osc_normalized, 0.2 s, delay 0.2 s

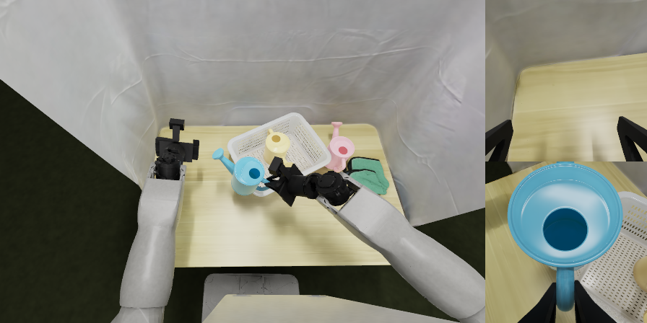R 429 -24 235, 33 66 -68, 89 -46 -1, 15. L 589 276 203, 78 8 -62, -2 -99 -14, 89. Base. Head 0 64. Camera 164 64 926, 44 -1 -90, 1 -100 1

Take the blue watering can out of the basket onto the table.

[-0.063, 0.029, -0.012, -0.039, -0.006, 0.234, 1.00, 0.000, 0.000, 0.000, 0.000, 0.000, 0.000, -0.98, 0.000, 0.000, 0.000, 0.000, 0.000]
